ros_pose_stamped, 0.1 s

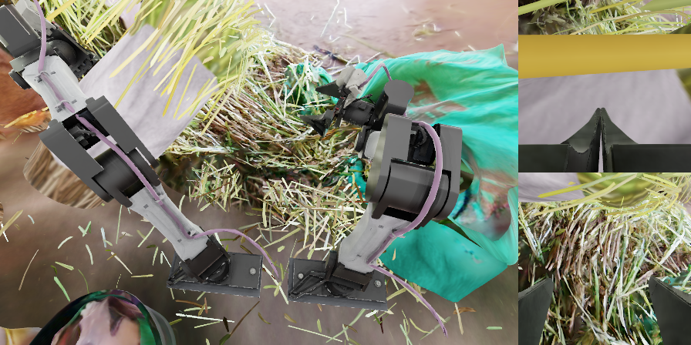R 401 -60 288, 41 91 0, 89 -41 19, 87. L 441 491 378, 88 21 -42, 41 -77 48, 0. Camera -85 2 842, 45 8 -89, 10 -99 -4
right_pose: {position: {x: 0.4013, y: -0.0601, z: 0.2878}, orientation: {x: -0.557, y: -0.439, z: -0.627, w: 0.324}}
right_gripper: {position: 0.0870}
left_pose: {position: {x: 0.4405, y: 0.4912, z: 0.3776}, orientation: {x: 0.777, y: 0.325, z: 0.533, w: 0.085}}
left_gripper: {position: 0.0000}

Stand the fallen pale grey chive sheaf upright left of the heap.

right_pose: {position: {x: 0.4012, y: -0.0601, z: 0.2877}, orientation: {x: -0.557, y: -0.438, z: -0.627, w: 0.324}}
left_pose: {position: {x: 0.4399, y: 0.4836, z: 0.3611}, orientation: {x: 0.784, y: 0.330, z: 0.517, w: 0.094}}
